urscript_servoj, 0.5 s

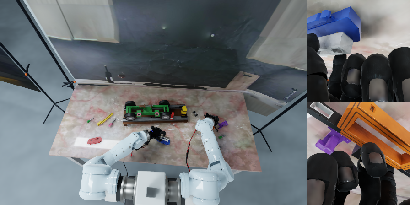R joints -68 -56 65 -72 -66 40 33, 536 -428 48, 22 14 -97, -52 86 0, 37, tips -36 -115 202, -10 -164 192, -7 -127 125, 12 -123 117, 18 -112 91. L joints 71 -66 -36 -80 55 -9 -4, 389 -66 23, -26 -66 -70, 93 -37 1, 31, tips -11 126 211, 7 155 200, 4 121 123, 13 120 110, 28 119 94. Camera -91 -23 1274, 54 3 -84, 5 -100 0
servoj([-1.1918, -0.9759, 1.1337, -1.2497, -1.1599, 0.6994, 0.5711]) # right
rq_move(157) # right
set_thumb([-0.036, -0.115, 0.202]) # right
set_index([-0.010, -0.164, 0.192]) # right
set_middle([-0.007, -0.127, 0.125]) # right
set_ring([0.012, -0.123, 0.117]) # right
set_little([0.018, -0.112, 0.091]) # right
servoj([1.2308, -1.1599, -0.6226, -1.3879, 0.9624, -0.1516, -0.0676]) # left
rq_move(166) # left
set_thumb([-0.011, 0.126, 0.211]) # left
set_index([0.007, 0.155, 0.200]) # left
set_middle([0.004, 0.121, 0.123]) # left
set_ring([0.013, 0.120, 0.110]) # left
set_little([0.028, 0.119, 0.094]) # left

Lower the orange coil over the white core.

servoj([-1.2702, -0.9467, 1.0931, -1.4218, -1.1944, 0.7377, 0.6246]) # right
rq_move(255) # right
set_thumb([-0.036, -0.116, 0.202]) # right
servoj([1.2322, -1.0897, -0.6645, -1.5210, 0.9131, -0.1433, -0.1565]) # left
rq_move(161) # left
